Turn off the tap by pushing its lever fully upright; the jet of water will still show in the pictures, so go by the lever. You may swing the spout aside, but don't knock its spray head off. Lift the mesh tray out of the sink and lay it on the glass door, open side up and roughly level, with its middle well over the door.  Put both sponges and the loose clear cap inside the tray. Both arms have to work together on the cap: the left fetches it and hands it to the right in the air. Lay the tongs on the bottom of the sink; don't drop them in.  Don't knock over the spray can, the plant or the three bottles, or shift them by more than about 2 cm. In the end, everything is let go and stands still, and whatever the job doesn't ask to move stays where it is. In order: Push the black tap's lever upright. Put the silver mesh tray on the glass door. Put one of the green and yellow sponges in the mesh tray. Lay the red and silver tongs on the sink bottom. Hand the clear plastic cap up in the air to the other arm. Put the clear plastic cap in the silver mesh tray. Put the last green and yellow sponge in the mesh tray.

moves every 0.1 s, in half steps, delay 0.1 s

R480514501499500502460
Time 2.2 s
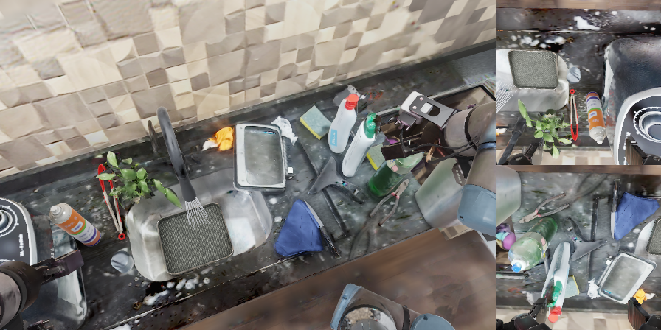C561 R582654347484588545407502463088 L410656281483588545407500464087

R460528504497498503460
R420556508495496509460
R385582510491494512490
R352604512491494514460
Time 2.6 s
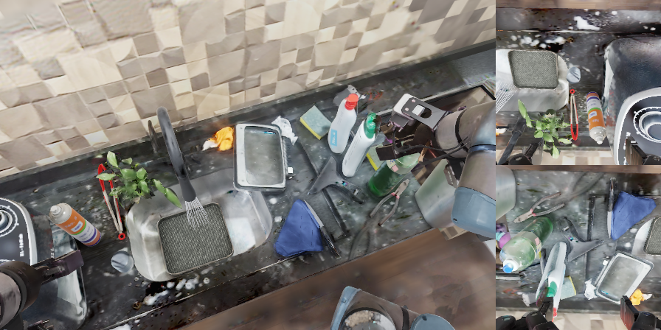C561 R576658347482588544407500462060 L410656281483588545407500464087

R330620514489492517460
R315630515489492517460
R306634514488492519460
R303638513487492518464
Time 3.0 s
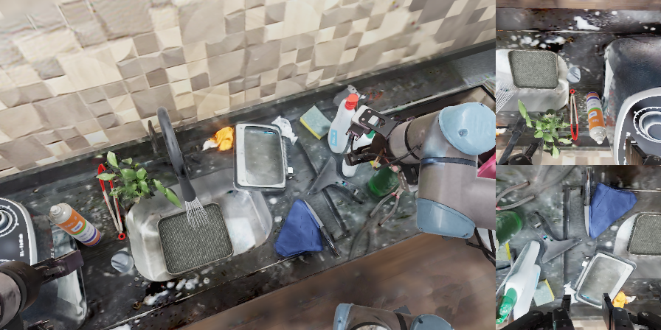C561 R556672350475588539409492460023 L410656281483588545407500464087

R301638512487492518478
R300638514487492518491
R300638514487492518493
R301638516487492518500
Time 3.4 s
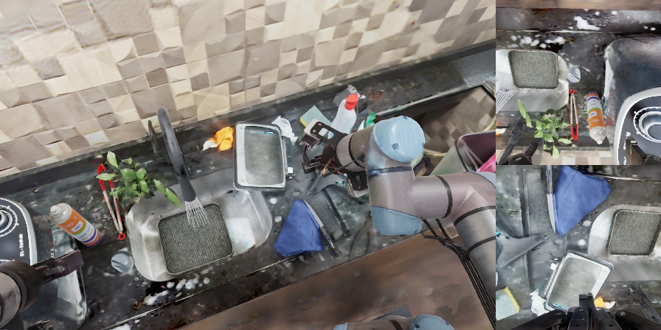C561 R532689352467588534411483457001 L410656281483588545407500464087

R300638518487492518500
R300638520487492518500
R299638522487492518500
R300636526488492519500
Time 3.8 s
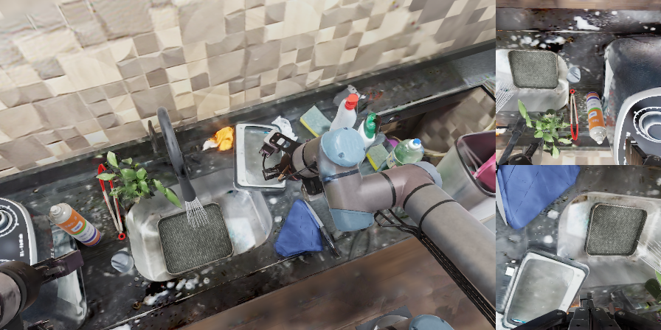C561 R509705354459587527414473456000 L410656281483588545407500464087

R300634531488492519500
R300630542488492519500
R302628553488492519500
R313614575489492517500
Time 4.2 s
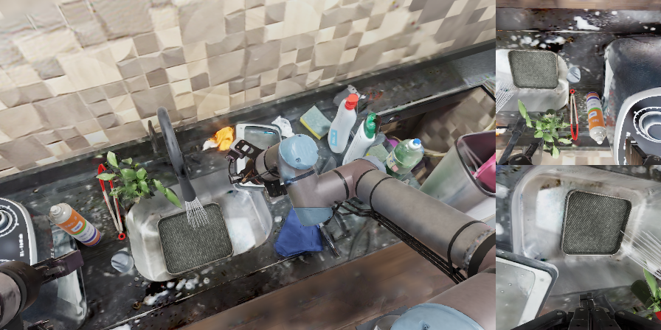C561 R485721359451585522418465454000 L410656281483588545407500464087

R326600592491494514500
R362572599494496511500
R394550599495496507500
R433528575
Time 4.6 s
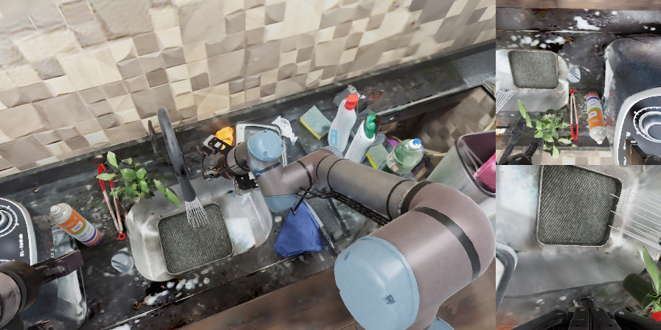C561 R466732370446583517421459454000 L410656281483588545407500464087

R459516551
R479508528
R489504513
R495502507
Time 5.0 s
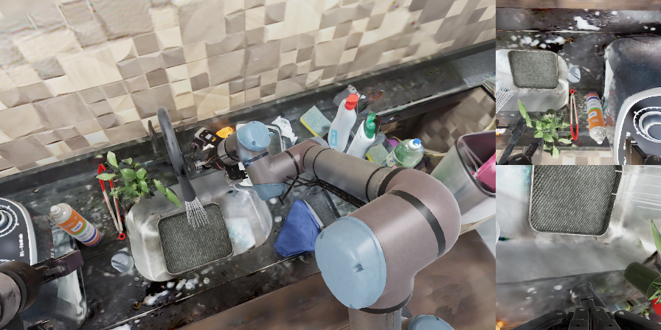C561 R461734376445582517422458454000 L410656281483588545407500464087

R497500503
hold
hold
hold
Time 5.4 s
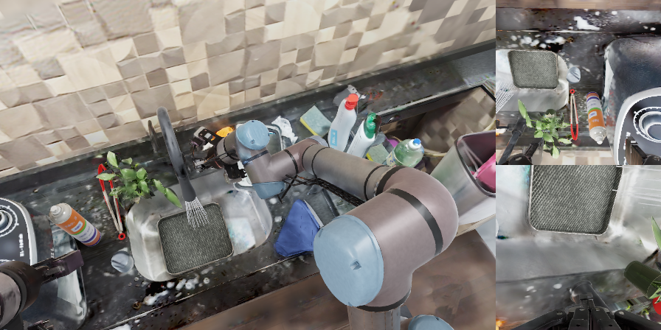C561 R461734376445582516422458453000 L410656281483588545407500464087

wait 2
R499498504
R496496511
R494494517
R491494522
R491492524
R490492526
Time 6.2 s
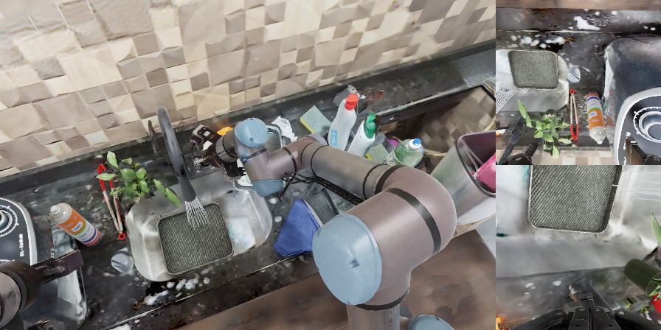C561 R460733378445582516422458453000 L410656281483588545407500464087

R490492526
R489492528
R489494528
R491496529
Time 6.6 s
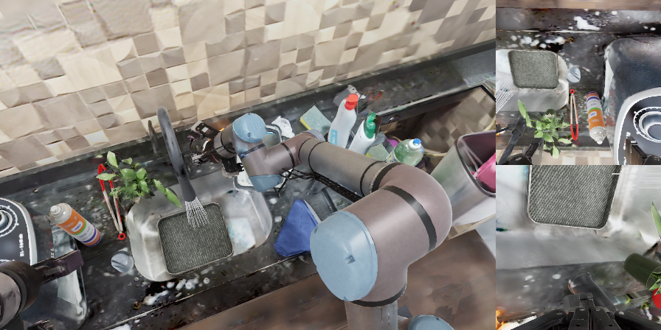C561 R458732381445582516422458453000 L410656281483588545407500464087

R491498529
R492498527
R492498527
R491498529
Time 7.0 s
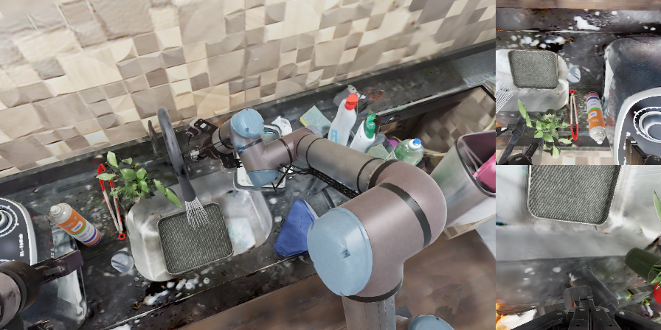C561 R457732384445582516422458453000 L410656281483588545407500464087

R493498525
R494498521
R495500518
R496500516
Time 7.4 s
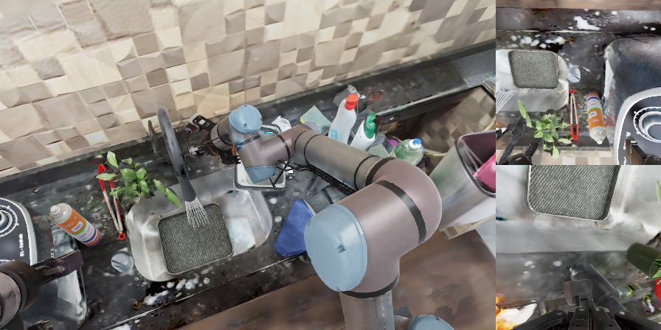C561 R456732387445582516422458453000 L410656281483588545407500464087

R496500516
R497500514
R497500514
R497500514
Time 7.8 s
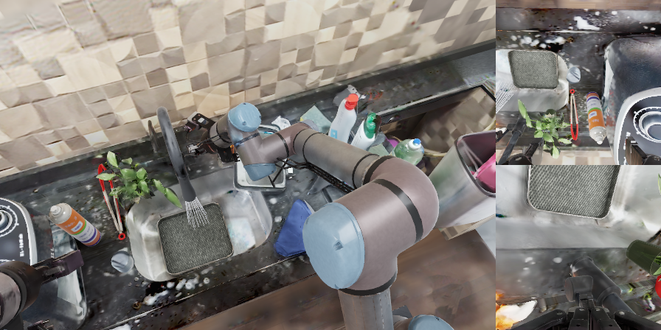C561 R455732388445582516422457453000 L410656281483588545407500464087

R498498516
R500500500
R500500500500500500500
hold
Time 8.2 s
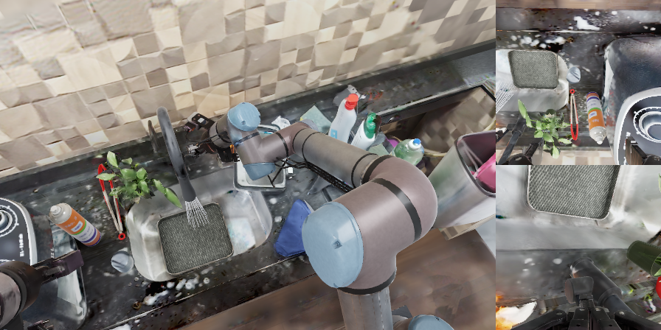C561 R455732388445582516422457454000 L410656281483588545407500464087

hold
hold
R512500481
R522502459
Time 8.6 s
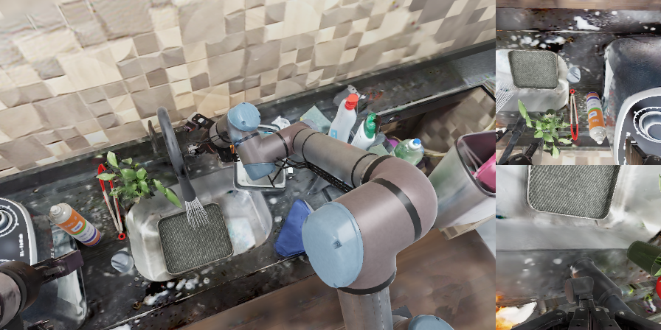C561 R455732388446582515422457454000 L410656281483588545407500464087

R541524421500504489534
R556546393501506481534
R564584370501512468534
R569616357501516458534
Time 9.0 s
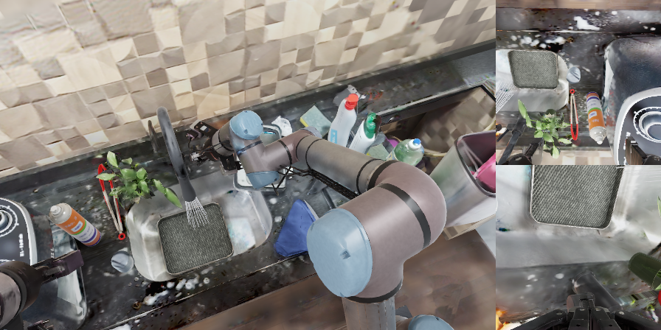C561 R460736378450585516420461455013 L410656281483588545407500464087

R573644359502518449520
R575662364500520444506
R579678378500518444500
R580692391497516445500
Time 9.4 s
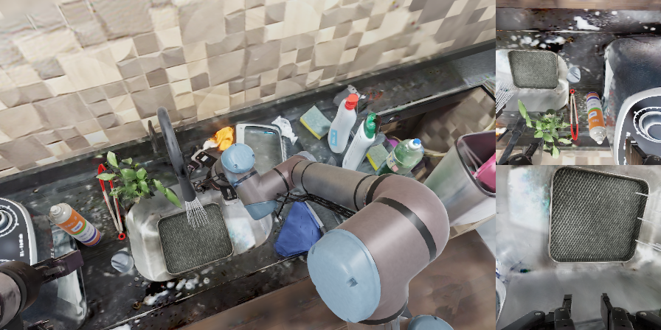C561 R468754361470594519410479461034 L410656281483588545407500464087

R576696411495514451500
R570698428495510457500
R553672450496508471500
R538648467497504480500
